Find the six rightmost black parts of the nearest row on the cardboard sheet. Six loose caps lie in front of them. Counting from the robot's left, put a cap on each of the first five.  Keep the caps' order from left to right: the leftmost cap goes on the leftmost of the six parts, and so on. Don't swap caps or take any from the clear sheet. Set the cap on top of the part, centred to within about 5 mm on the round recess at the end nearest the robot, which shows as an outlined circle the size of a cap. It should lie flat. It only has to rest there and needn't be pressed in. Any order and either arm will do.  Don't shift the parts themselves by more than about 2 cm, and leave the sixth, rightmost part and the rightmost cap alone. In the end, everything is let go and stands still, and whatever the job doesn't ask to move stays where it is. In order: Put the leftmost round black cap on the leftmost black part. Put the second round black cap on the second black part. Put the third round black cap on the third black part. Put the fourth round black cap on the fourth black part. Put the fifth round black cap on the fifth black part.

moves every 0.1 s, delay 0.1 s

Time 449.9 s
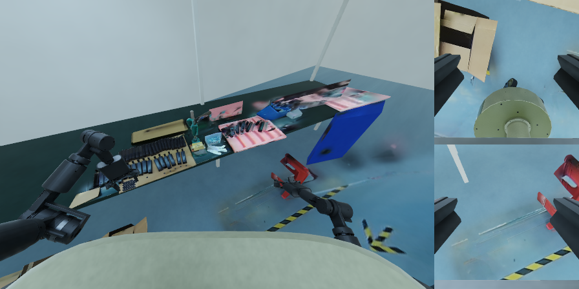C543 R604692377499565576600499502078e608638240 L382671355499600500578500563079e369609291 E500543

B518506480
B519506480
B519506480
B519506480
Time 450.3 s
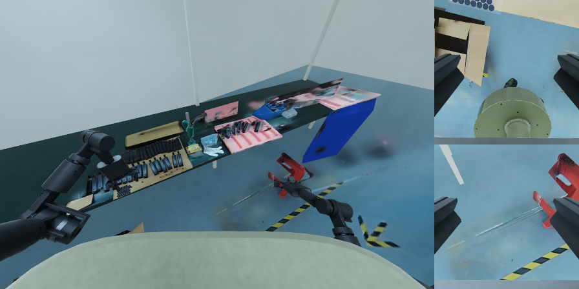C543 R597695380499565576600499502078e601641243 L375674357499600500578500563079e362612293 E500543

B519506480
B518505480
B518505480
B518505480
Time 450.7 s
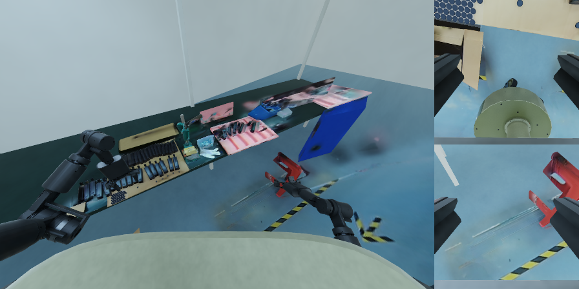C543 R603693378498565576600499503078e608639242 L381672354499600500577500563079e368610290 E500543

B518506480
B519506480
B519506480
B519506480
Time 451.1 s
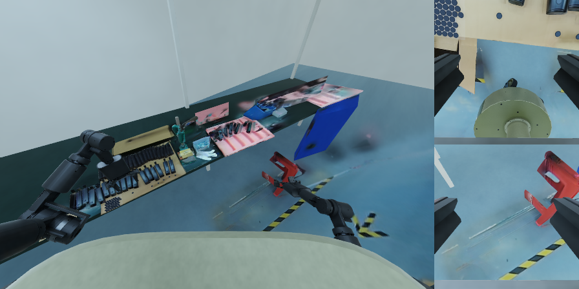C543 R600696373500565576600499502078e603642237 L378675353499600500578500562079e364613289 E500543

B519506480
B518506481
B518506481
B518505480
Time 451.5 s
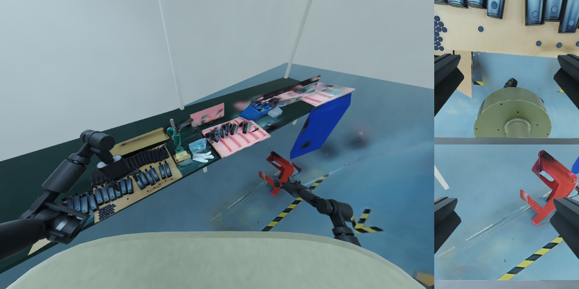C543 R604692376499565576600499503078e608638240 L382671353499600500578500563079e369610289 E500543

B519505480
B519506480
B519506480
B519506480
